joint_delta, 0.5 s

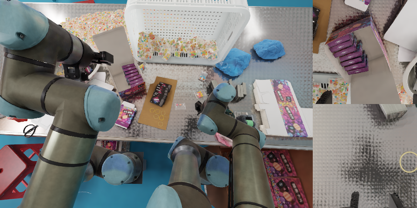R joints 61 -114 150 -127 -90 -159, 276 -205 62, 0 0 -100, -76 -65 0, 36. L joints 74 -126 112 -103 -83 -15, 372 269 417, 46 1 -89, -2 100 0, 88. Camera 34 38 852, 37 2 -93, 1 -100 -2

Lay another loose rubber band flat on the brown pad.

R348489505508500348501
